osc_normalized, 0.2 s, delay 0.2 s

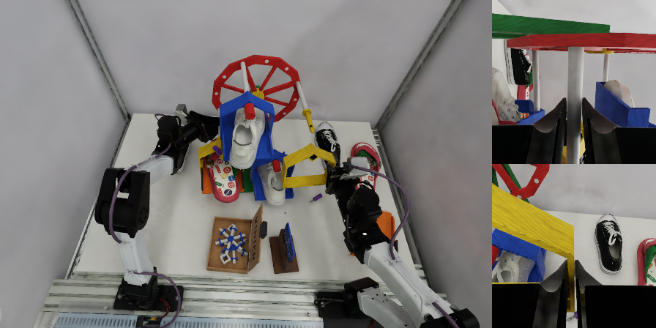R 347 -231 244, 99 14 1, 14 -99 1, 5. L 510 117 250, 71 -71 1, 3 4 100, 14. Camera -127 33 931, 57 0 -82, 3 -100 3

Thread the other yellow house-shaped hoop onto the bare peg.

[-0.002, 0.000, 0.040, 0.006, -0.028, 0.000, 1.00, 0.000, 0.000, 0.000, 0.000, 0.000, 0.000, 1.00]
